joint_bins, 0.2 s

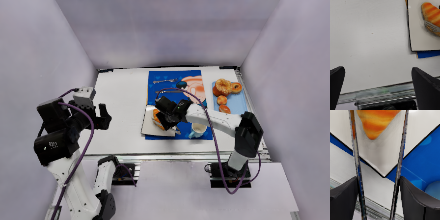R joints 57 101 81 -47 8 20, 222 14 126, 33 24 -91, 58 -81 0, 50. L joints 21 45 81 -76 24 19, 166 306 335, 80 -13 -58, -16 -99 1, 81. Camera -122 23 863, 51 2 -86, 0 -100 -2

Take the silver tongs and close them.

128 128 127 129 128 128 189 128 128 128 128 128 128 243
